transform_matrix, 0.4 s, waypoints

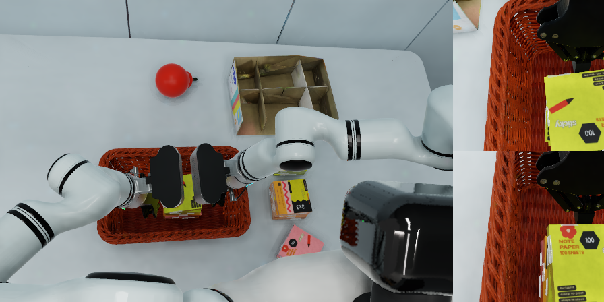R 272 101 81, 8 31 -95, 99 5 10, 0. L 263 199 83, 21 -30 -93, -98 -6 -20, 0. Camera 3 205 928, 39 -17 -91, -9 -98 15
right matrix: -0.075 0.994 0.079 0.272 0.948 0.047 0.315 0.101 0.309 0.099 -0.946 0.081; gripper: 0.000
left matrix: -0.005 -0.978 0.209 0.263 -0.952 -0.060 -0.299 0.199 0.305 -0.201 -0.931 0.083; gripper: 0.000

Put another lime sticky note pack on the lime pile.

right matrix: -0.085 0.993 0.077 0.271 0.938 0.054 0.341 0.111 0.335 0.102 -0.937 0.090
left matrix: -0.014 -0.977 0.212 0.264 -0.945 -0.056 -0.322 0.189 0.327 -0.204 -0.923 0.091
